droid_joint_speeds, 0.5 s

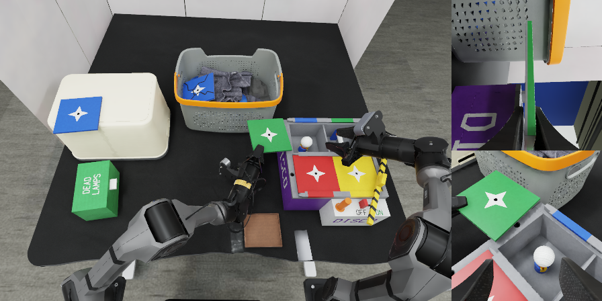R joints -30 97 -73 58 69 -100, 397 -329 235, 54 62 -57, 75 -66 0, 53. L joints -58 137 -81 -43 -59 -64, 414 -126 139, 93 -38 -3, 0 -7 100, 7. Camera -4 -7 857, 50 -2 -87, 1 -100 2

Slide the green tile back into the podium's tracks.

[0.00, 0.00, 0.00, 0.00, 0.00, 0.00, 0.46, -0.01, 0.04, 0.01, 0.01, -0.05, -0.04, 1.00]
